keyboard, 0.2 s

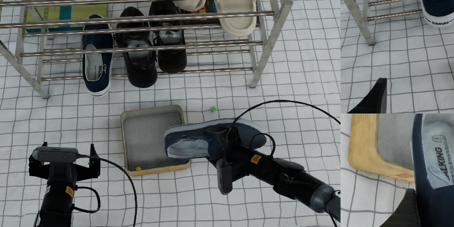R 102 878 257, -68 53 50, -11 -75 65, 75. L -236 819 229, -8 55 83, 99 16 0, 99. Camera 1013, 0 93 36, 100 0 0

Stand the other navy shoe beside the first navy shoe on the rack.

R> a1 l1 x23 L> d35 w6 i5 e12 j7
